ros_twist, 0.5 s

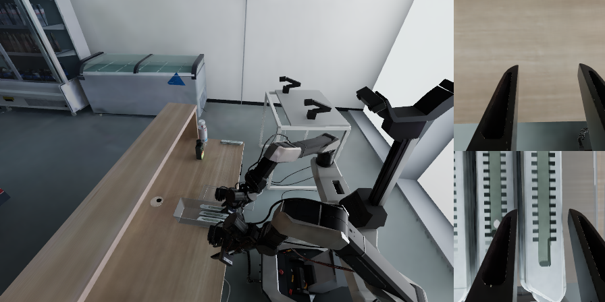R 501 -28 63, 64 -12 -76, -6 -99 10, 27. L 500 204 136, 71 -4 -70, -6 -100 0, 33. Camera 422 538 864, 8 -78 -62, -99 -11 0

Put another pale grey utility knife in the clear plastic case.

right_twist: {linear: {x: -0.002, y: -0.015, z: 0.058}, angular: {x: -0.02, y: 0.02, z: 0.00}}
right_gripper: {position: 0.026}
left_twist: {linear: {x: 0.000, y: 0.000, z: 0.000}, angular: {x: 0.00, y: 0.00, z: 0.00}}
left_gripper: {position: 0.034}
